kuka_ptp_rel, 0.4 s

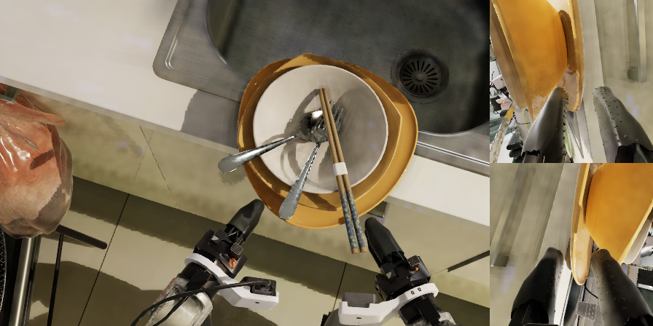R joints 26 -53 14 -40 -56 3 10, 245 -107 21, 83 50 -26, 21 16 96, 21. L joints 20 22 -31 -38 84 3 -22, 249 46 20, 85 -47 -26, -19 18 -96, 21. Camera 71 36 864, 28 3 -96, 12 -99 0

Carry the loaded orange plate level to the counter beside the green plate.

R: PTP_REL {A1 -9.34, A2 4.58, A3 4.76, A4 4.85, A5 -1.33, A6 0.74, A7 4.23}
R: GRIP(12.3)
L: PTP_REL {A1 -6.59, A2 -4.52, A3 -0.77, A4 6.51, A5 1.01, A6 0.54, A7 -1.38}
L: GRIP(11.9)
